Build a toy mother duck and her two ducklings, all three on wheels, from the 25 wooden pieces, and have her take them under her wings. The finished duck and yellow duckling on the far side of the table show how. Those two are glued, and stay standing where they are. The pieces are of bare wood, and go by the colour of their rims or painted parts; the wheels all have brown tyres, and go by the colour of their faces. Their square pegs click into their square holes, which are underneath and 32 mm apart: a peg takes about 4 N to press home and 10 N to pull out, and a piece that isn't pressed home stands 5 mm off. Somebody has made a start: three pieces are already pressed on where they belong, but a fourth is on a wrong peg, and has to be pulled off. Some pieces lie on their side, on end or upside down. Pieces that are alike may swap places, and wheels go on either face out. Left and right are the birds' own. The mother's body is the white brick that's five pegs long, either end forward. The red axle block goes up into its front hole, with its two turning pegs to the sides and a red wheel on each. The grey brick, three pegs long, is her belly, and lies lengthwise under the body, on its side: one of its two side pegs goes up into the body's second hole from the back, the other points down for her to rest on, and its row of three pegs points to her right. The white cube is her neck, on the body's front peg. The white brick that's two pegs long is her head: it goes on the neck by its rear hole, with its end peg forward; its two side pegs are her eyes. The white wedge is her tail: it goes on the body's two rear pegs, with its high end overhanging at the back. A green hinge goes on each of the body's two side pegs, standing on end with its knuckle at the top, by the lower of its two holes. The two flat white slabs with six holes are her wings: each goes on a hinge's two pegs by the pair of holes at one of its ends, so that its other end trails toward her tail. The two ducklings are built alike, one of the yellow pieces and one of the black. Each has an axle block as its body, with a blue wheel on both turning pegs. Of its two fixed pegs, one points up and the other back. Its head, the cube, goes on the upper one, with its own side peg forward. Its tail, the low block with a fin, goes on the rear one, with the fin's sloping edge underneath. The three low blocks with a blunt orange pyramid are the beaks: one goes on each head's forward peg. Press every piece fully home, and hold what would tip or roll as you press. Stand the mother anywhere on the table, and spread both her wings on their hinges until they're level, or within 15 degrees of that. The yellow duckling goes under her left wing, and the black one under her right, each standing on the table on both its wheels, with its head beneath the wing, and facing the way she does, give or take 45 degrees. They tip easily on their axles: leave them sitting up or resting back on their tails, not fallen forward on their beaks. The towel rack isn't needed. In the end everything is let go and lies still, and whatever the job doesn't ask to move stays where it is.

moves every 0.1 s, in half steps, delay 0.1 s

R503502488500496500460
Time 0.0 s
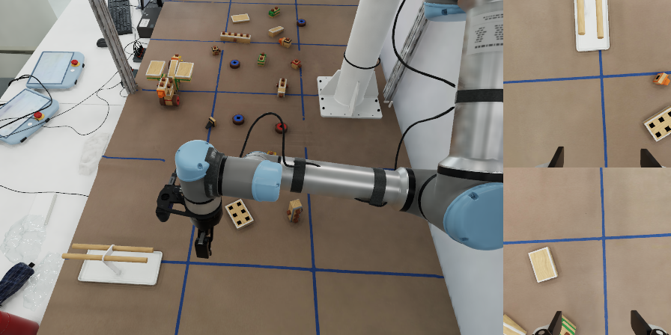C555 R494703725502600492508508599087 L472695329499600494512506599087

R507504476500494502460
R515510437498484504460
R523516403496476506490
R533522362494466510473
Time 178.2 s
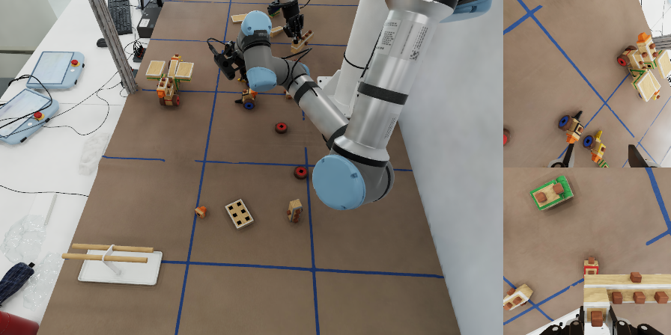C555 R553720581531593478560499580031 L484684483476584549439448559065

R506510496
R502506500
hold
hold
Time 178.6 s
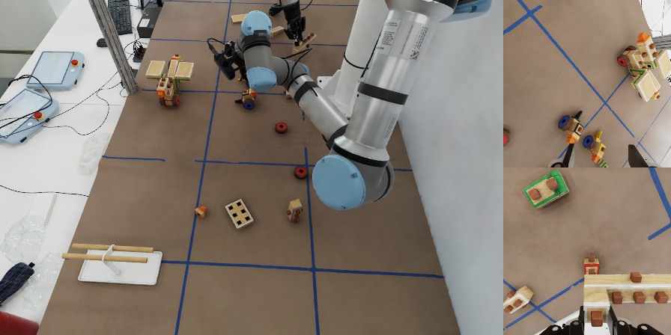C555 R554721579530593477563499578031 L484684483476584549439448559065

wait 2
R502506498
R504512496
R504522494
R506528494
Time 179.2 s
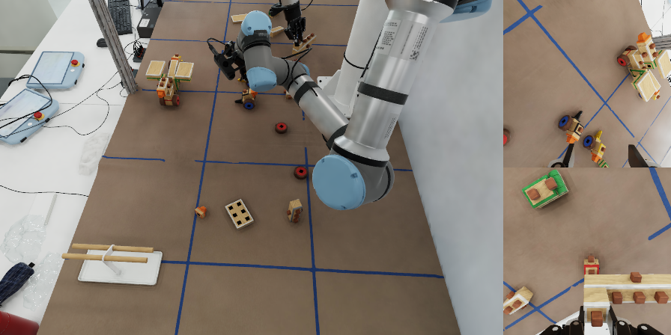C555 R554722580530593477563499578031 L484684483476584549439448559065

R506528492
R504528492
R504522494
R502516494
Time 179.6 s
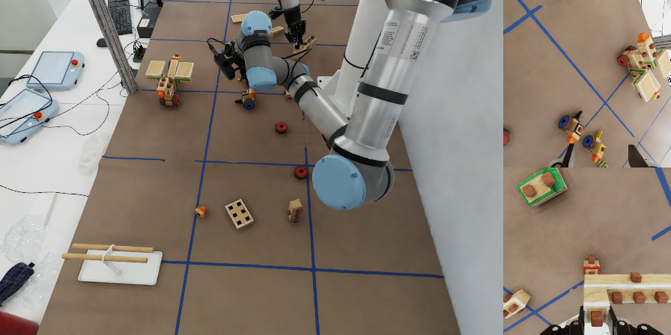C555 R555726579530593477563499578031 L484684483476584549439448559065

R502510496
R502506496
hold
hold
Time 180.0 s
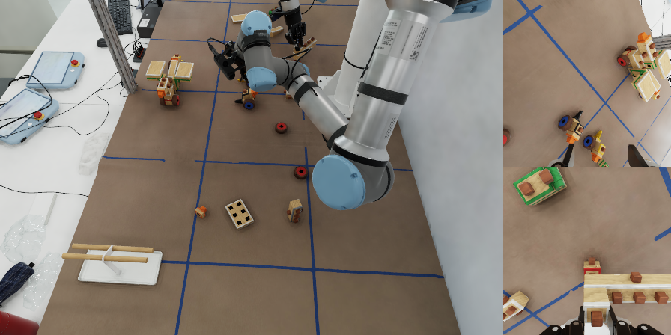C555 R555727579530593477563499578031 L484684483476584549439448559065

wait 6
R498502502
R498502502
R498504502500498498490
R498506502
R498506502
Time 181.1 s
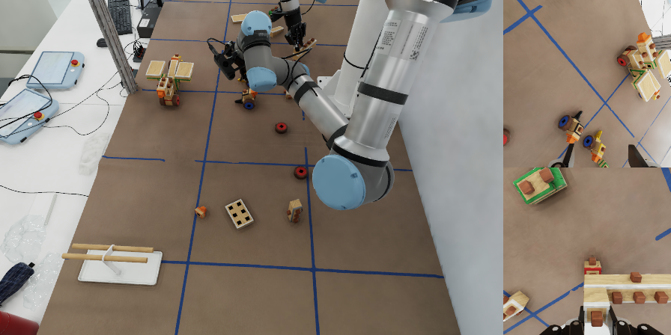C555 R555728578530593477563499578031 L484684483476584549439448559065

R498506502
R498506500
R498504500
R498504500
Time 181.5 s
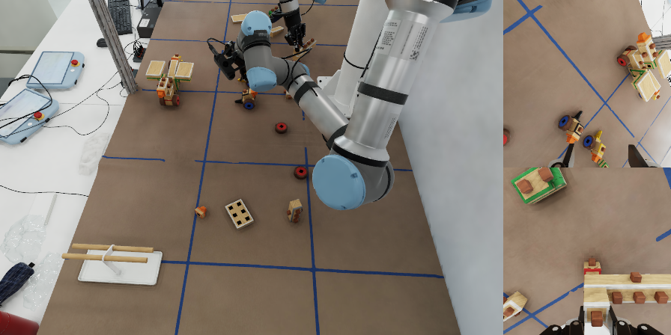C555 R555729579531592478562498578031 L484684483476584549439448559065

hold
R498502500
R500504500
hold
R500504500
R500504500
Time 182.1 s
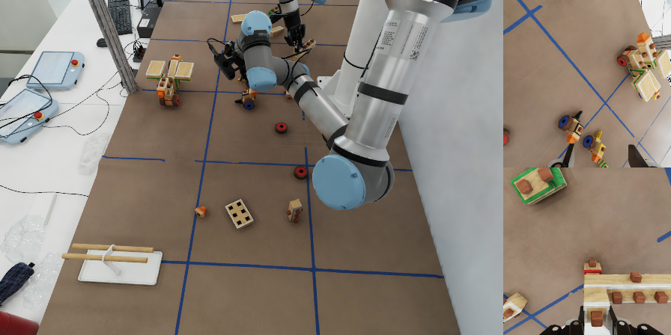C555 R555729579531592477562498578031 L484684483476584549439448559065

R500506500
R500506500
R500506500
R500506500
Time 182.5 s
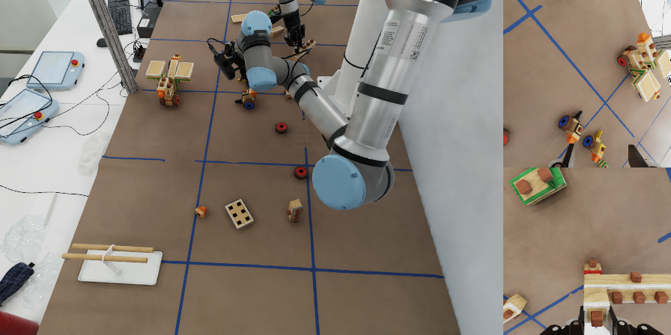C555 R555730579531592477562498578031 L484684483476584549439448559065

R500506500
R502506500
R502506498
R502506498
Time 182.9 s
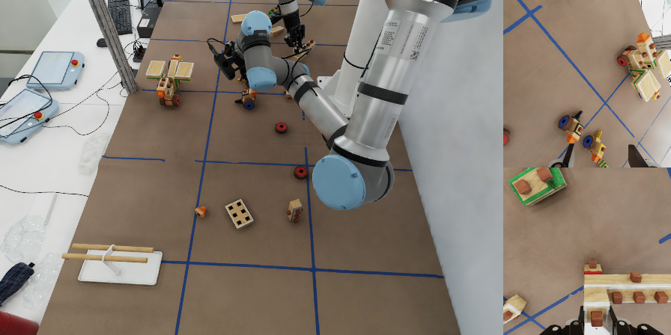C555 R555730579531592477562498578031 L484684483476584549439448559065

R500506500
R500504500
R500504500
hold
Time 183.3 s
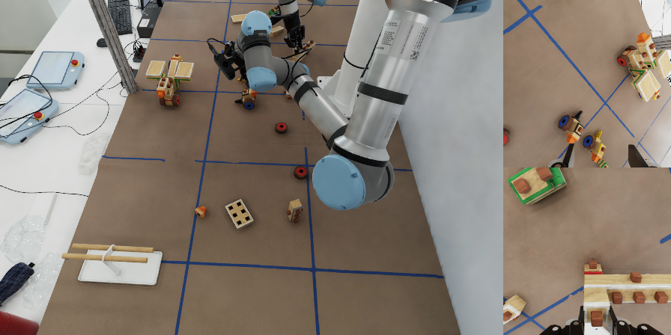C555 R555731578531592477562498578031 L484684483476584549439448559065

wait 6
R502500500500500502490
hold
R502502500
hold
hold
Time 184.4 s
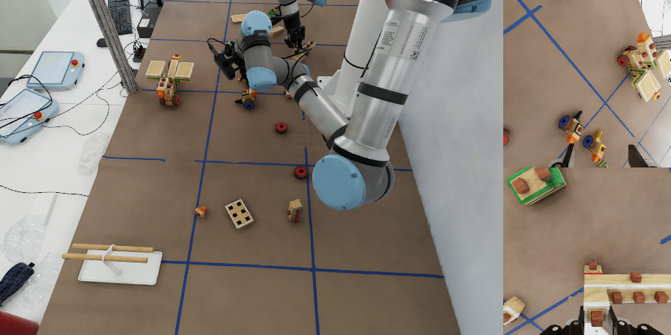C555 R555732579530593478562499578031 L484684483476584549439448559065

R500500500
hold
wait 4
R500496500 L498492504500500494480
R500490500 L494484508499498486480
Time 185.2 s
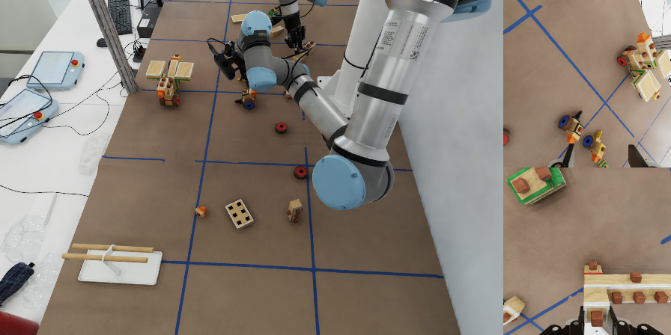C555 R555732578530593477562499578031 L484684483476584549439448559065

R498470500 L487460523498494468480
R496452498500498502490 L480440535498490452490
R479428483501488514490 L476436551497486440495
R464412468499478526490 L475438563499484434500
